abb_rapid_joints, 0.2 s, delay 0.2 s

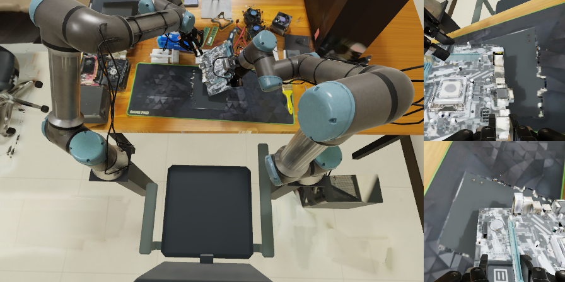R joints 107 -87 131 -147 -73 93, 377 -81 108, 13 35 -93, 95 24 22, 41. L joints 59 -54 85 -108 -130 -25, 523 57 99, -48 -46 -75, -10 88 -47, 19. Camera -273 -15 1066, 34 0 -94, 2 -100 1
T_ROB_R: MoveAbsJ [106.9,-87.5,131.1,-147.4,-72.7,93.0], vmax, fine, tool0;
T_ROB_R: g_MoveTo 41.0;
T_ROB_L: MoveAbsJ [58.8,-54.3,85.5,-108.3,-129.9,-25.1], vmax, fine, tool0;
T_ROB_L: g_MoveTo 19.1;

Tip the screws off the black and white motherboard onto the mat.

T_ROB_R: MoveAbsJ [105.6,-89.7,132.1,-149.4,-76.7,87.1], vmax, fine, tool0;
T_ROB_R: g_MoveTo 0.9;
T_ROB_L: MoveAbsJ [58.0,-56.8,89.7,-120.5,-130.7,-30.1], vmax, fine, tool0;
T_ROB_L: g_MoveTo 0.4;
